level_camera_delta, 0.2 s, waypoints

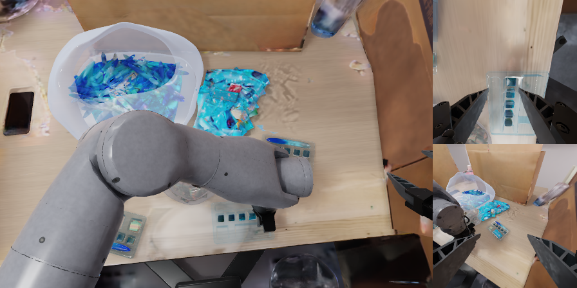R 345 518 193, -39 59 71, 87 -2 49, 82. L 103 811 178, -7 100 0, 10 0 -100, 54. Camera 848, 0 91 41, 100 0 0

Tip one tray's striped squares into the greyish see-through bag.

L501503499500500500495
